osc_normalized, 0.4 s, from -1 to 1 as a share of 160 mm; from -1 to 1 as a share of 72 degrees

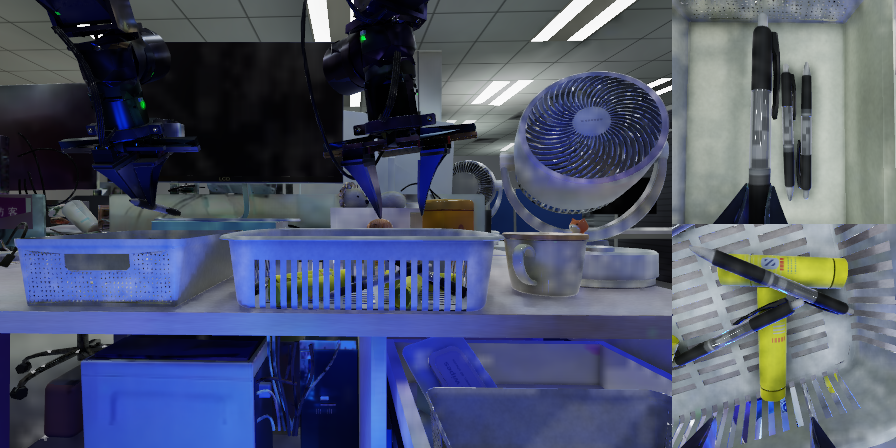R 404 -80 113, 14 -12 -98, -34 -94 7, 45. L 475 250 126, 46 -1 -89, -2 -100 0, 9. Camera -31 -9 103, 100 1 -2, 1 -100 0

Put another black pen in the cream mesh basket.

[0.045, -0.012, -0.178, 0.000, 0.000, 0.001, -0.05, 0.012, 0.001, -0.199, 0.000, -0.002, 0.000, 1.00]
